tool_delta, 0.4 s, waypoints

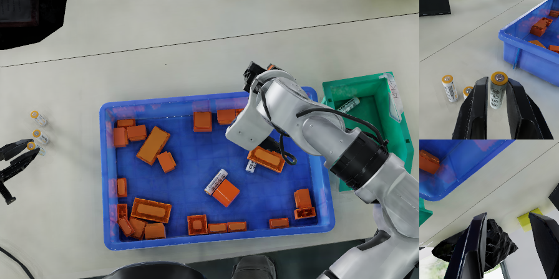R 82 772 302, -7 83 55, -85 -34 40, 36. L -288 842 211, 73 28 62, 65 -2 -76, 13. Camera 932, 0 97 26, 100 0 0

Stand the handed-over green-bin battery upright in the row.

R473450509509505523501 L464499503501497501487
